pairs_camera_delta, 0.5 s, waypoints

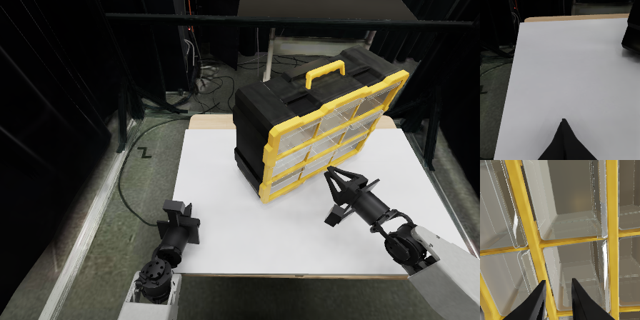R 225 32 589, -55 -65 53, 12 -69 -72, 22. L -140 133 661, 15 -55 82, 99 10 -11, 0. Camera 640, -1 -60 -80

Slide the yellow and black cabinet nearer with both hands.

R: position x=+144 y=-42 z=+67 rotation rx=-20.4 ry=-19.7 rz=+4.1 grip=+1 | L: position x=+50 y=-21 z=-4 rotation rx=+4.8 ry=+7.7 rz=+8.2
